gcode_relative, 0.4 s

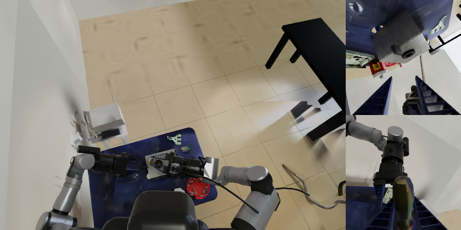R 349 53 255, 13 99 3, 91 -13 38, 32. L 347 129 159, 12 -77 -63, 90 -18 39, 44. Camera 73 -40 1272, 46 0 -89, 1 -100 1

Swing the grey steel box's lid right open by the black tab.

T1 G91 G1 X14.8 Y-8.1 Z9.6 A1.2 B15.0 C-1.3 S0.0
T2 G91 G1 X1.6 Y1.3 Z-21.5 A2.7 B9.7 C12.2 S44.3
